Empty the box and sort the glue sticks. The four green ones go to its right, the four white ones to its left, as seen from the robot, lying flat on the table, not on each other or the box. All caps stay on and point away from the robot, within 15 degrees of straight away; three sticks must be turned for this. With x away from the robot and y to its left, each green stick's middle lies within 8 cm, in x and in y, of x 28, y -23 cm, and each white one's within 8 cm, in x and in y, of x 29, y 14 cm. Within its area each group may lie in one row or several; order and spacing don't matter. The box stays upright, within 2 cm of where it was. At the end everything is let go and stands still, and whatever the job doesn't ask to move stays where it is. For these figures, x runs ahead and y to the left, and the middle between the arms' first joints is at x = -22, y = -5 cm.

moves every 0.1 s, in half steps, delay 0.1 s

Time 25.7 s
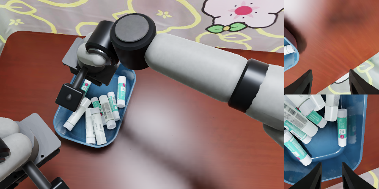C565 R472624318485598515408480535025e552550261 L453606266477597500428483433044e410511208

R485504509502490502500 L494498501498508504500
R491508507502494500500 L496496502498510504500
R496510504 L496496502497514506500
R496510504 L496498504497514506500
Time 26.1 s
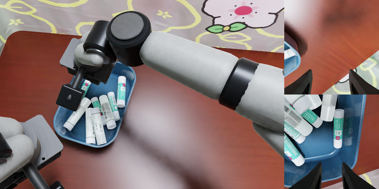C565 R471625319484598515407480531025e550551261 L453606266475597499424480438044e411511209

R498512504 L498498504495514506500
R498508502 L494498503498510504500
R498504502 L494498501
L494498501
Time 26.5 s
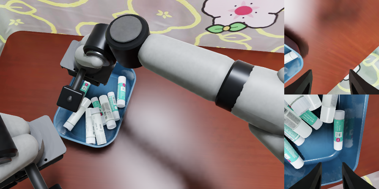C565 R470627319484598515407480531025e549552261 L454606266474596499420478444044e411511210

L494498501
L494498501
L494498501
L496498502
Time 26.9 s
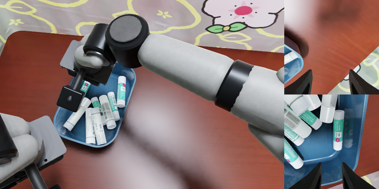C565 R470627319484598515407480531025e549552261 L454606266474596499420478445044e411511210

hold
hold
R492516503 L498500500498500500485
R481532506498500496500 L498500500498502500485
